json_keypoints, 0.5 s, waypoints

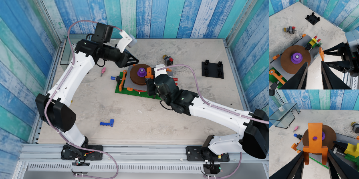R 297 -25 217, 80 39 -46, 35 -92 -19, 39. L 340 48 307, 22 -78 -58, -83 -46 31, 22. Camera -177 29 949, 49 2 -87, 2 -100 -2
{"right": {"points": [201.0, -72.4, 272.1, 286.6, 2.0, 222.9, 307.1, -52.4, 211.9]}, "left": {"points": [314.1, 142.3, 376.9, 322.6, 38.4, 313.8, 357.7, 58.0, 300.5]}}

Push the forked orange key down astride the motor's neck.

{"right": {"points": [209.4, -60.0, 271.0, 308.4, 1.9, 241.7, 316.7, -16.0, 238.5]}, "left": {"points": [315.0, 139.6, 373.8, 319.5, 34.2, 312.9, 354.4, 52.4, 298.4]}}
